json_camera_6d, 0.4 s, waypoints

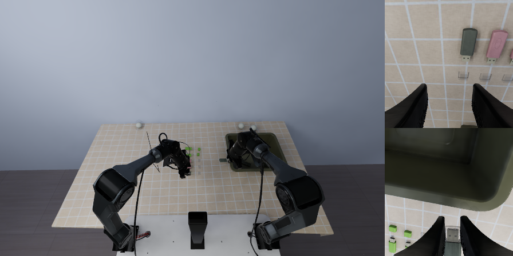R 193 161 817, -13 54 83, 17 84 -52, 16. L -23 214 816, 31 63 71, -1 -75 67, 41. Camera 866, -1 -62 -78
{"right": {"position": [0.193, 0.161, 0.817], "rotation": [0.977, -0.079, 0.200, 0.174, 0.837, -0.519], "gripper": 0.016}, "left": {"position": [-0.023, 0.214, 0.816], "rotation": [-0.950, 0.212, 0.228, -0.007, -0.746, 0.666], "gripper": 0.041}}

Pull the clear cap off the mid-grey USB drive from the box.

{"right": {"position": [0.101, 0.200, 0.806], "rotation": [0.969, 0.109, 0.220, 0.042, 0.809, -0.586], "gripper": 0.000}, "left": {"position": [-0.022, 0.209, 0.818], "rotation": [-0.946, 0.235, 0.224, -0.017, -0.726, 0.688], "gripper": 0.042}}
